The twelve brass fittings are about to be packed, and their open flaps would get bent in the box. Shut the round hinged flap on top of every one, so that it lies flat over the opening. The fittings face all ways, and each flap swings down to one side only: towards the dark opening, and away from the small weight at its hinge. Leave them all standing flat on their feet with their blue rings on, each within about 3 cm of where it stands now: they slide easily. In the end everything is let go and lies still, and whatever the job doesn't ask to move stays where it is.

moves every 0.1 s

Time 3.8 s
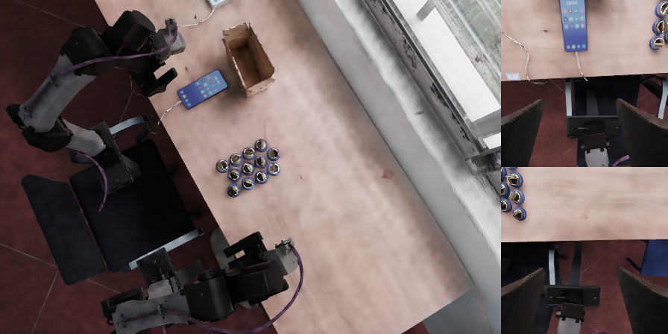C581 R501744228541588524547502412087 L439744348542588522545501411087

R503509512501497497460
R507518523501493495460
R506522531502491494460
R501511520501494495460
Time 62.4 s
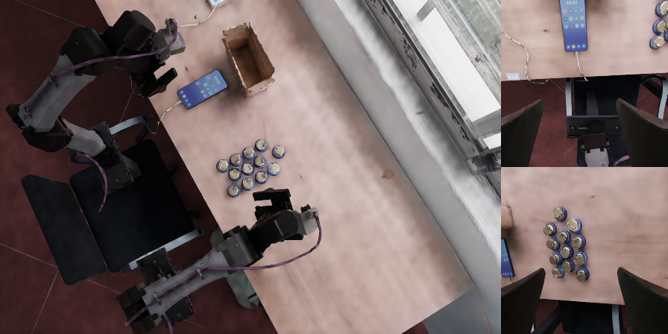C581 R516767266546573551529541414087 L439744347542588522545501411087

R486504493507505506500
R487504494506504505500
R488503495505504504500
R489503495504503504500
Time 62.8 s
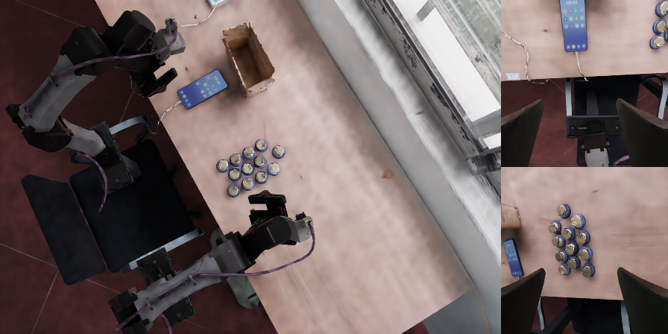C581 R512767264547571552524547415087 L439744347542588522545501411087

R489503494504503504500
R491504494504503504500
R493505496503502504500
R495505498502501503500
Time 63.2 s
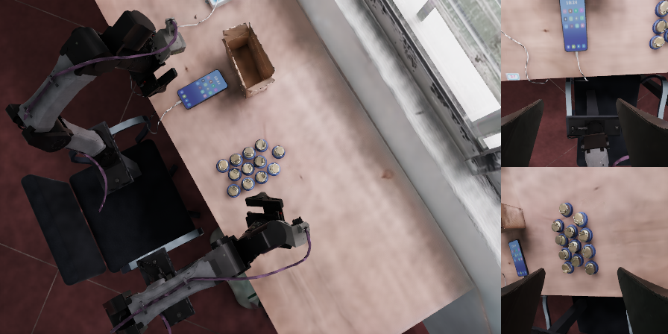C581 R510766263547570553521549416087 L439744347542588522545501411087

R496506498501500503500
R496506498
R497505498
R497505498
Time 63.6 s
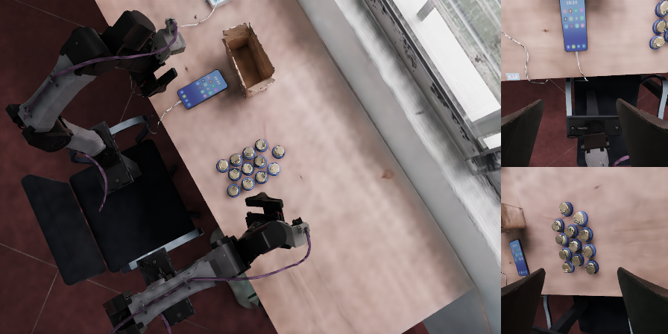C581 R510767263547570553521550416087 L439744347542588522545501411087

R497504498
R498503499
hold
hold
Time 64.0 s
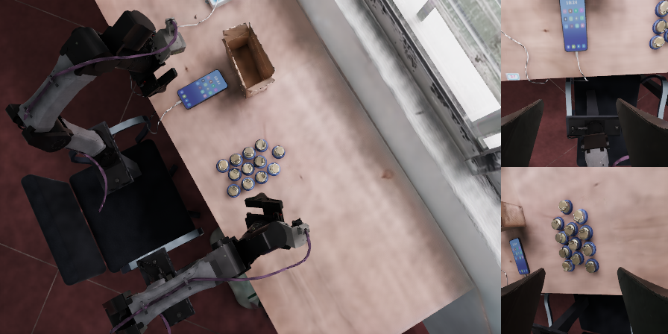C581 R510768262546571554520551416087 L439744347542588522545501411087

hold
hold
hold
hold
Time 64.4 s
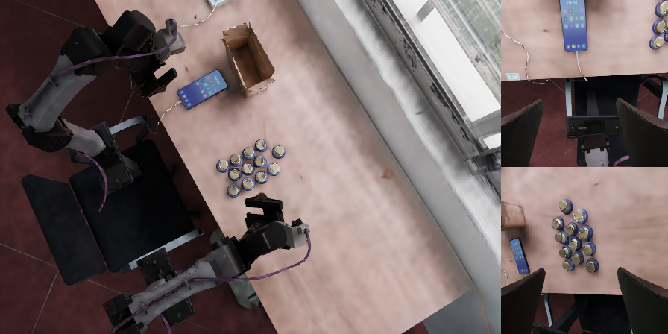C581 R510768262546571554520551416087 L439744347542588522545501411087

hold
hold
hold
hold
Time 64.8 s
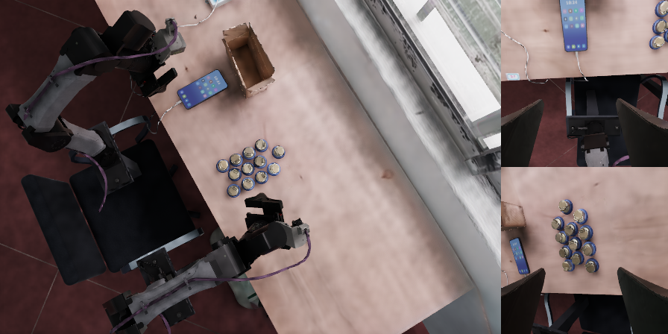C581 R510768262546571554520551416087 L439744347542588522545501411087

hold
hold
hold
hold
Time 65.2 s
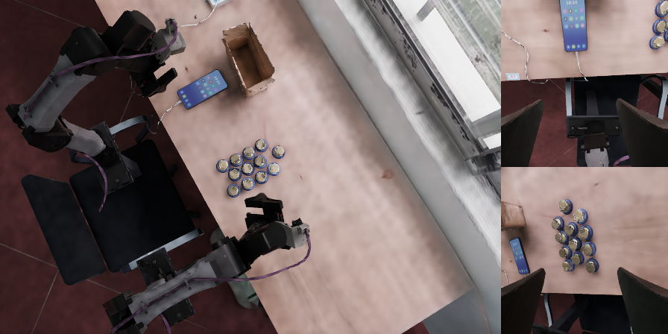C581 R510768262546571554520551416087 L439744347542588522545501411087

done
